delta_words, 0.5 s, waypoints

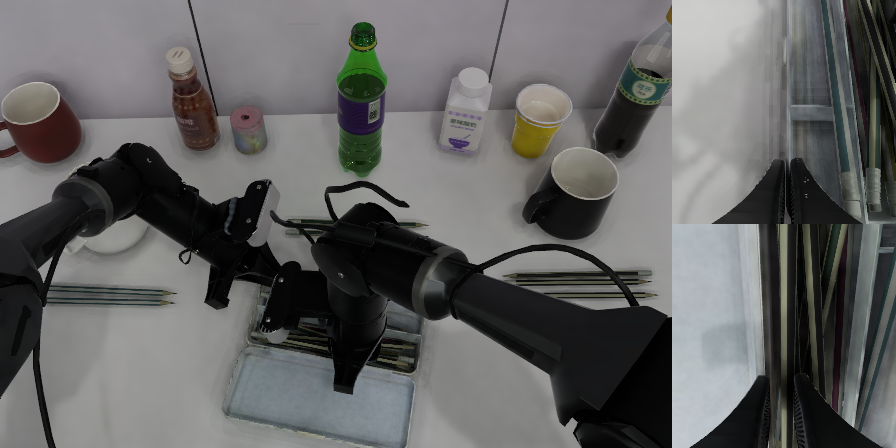R 13 674 269, 0 100 -3, 21 3 98, 11. L -81 684 367, 65 75 -15, -20 -2 -98, 2. Camera 713, -1 84 55, 100 1 0

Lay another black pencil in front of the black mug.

R left 2 up 4 away 3 tipaway 1 ccw 1 close 1 L right 0 close 2
